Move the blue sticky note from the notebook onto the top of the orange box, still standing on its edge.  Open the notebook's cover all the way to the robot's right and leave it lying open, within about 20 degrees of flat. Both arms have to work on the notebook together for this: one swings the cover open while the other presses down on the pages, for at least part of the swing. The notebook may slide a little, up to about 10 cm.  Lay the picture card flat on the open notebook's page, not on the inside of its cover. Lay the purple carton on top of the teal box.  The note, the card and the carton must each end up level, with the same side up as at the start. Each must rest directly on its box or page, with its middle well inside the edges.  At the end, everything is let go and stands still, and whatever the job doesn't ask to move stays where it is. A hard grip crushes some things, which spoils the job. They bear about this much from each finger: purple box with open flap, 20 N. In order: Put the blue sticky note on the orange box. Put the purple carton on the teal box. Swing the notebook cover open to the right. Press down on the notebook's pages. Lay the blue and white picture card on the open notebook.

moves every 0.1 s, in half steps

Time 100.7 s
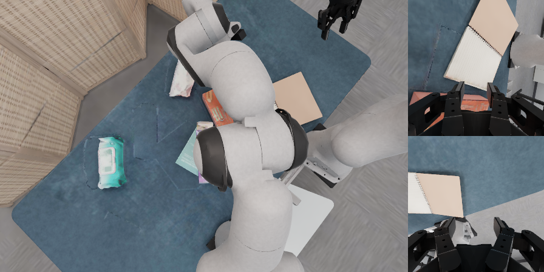C579 R609686370519587454593500537059e613577294 L531709338550573453553432450035e519615261

L503492492
L501494494
L501498496
hold
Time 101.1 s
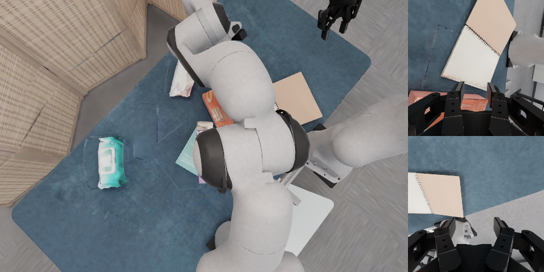C579 R609686370519587454593500537059e613577294 L531708337550573453553431451035e519614260

hold
L499504504
L499506504
L499504504
L499504504
L497504504
L497504504
L499504504
L499504504
L499504504
L499504504
L499504504
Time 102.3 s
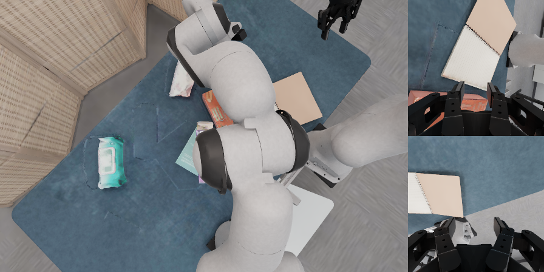C579 R609686370519587454593500537059e613577294 L531708337550573453553431451035e519614260

hold
hold
hold
hold
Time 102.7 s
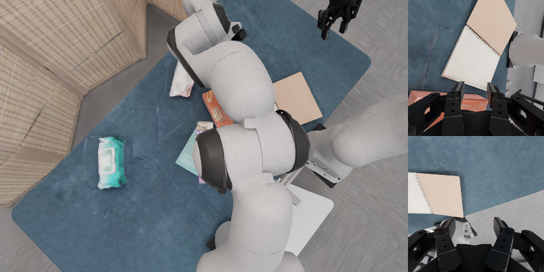C579 R609686370519587454593500537059e613577294 L531708337550573453553431451035e519614260

done
